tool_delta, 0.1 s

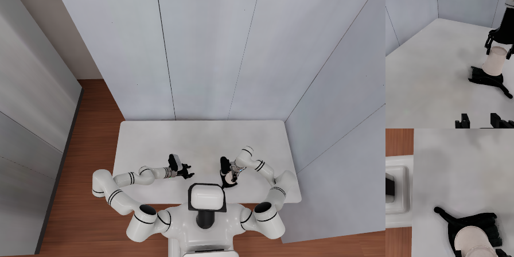R 232 1282 380, -3 100 0, -3 0 100, 54. L -24 1245 396, 65 70 28, 40 -1 -92, 42. Camera 1398, -1 88 48, 100 1 0

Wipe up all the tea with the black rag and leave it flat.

R499499501500500500489 L500500500500500500500
